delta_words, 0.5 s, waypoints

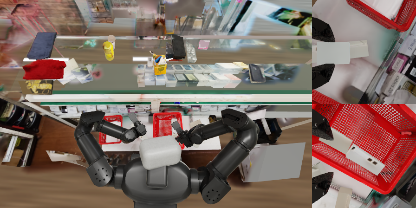R 194 1143 226, 1 95 30, 82 -18 54, 69. L -138 1171 276, -15 96 21, 84 1 54, 44. Camera 1280, 0 92 40, 100 0 0

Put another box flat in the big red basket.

R right 102 away 71 tipnear 3 ccw 33 tipleft 3 close 1 L right 104 up 54 away 34 cw 14 tipright 1 close 44
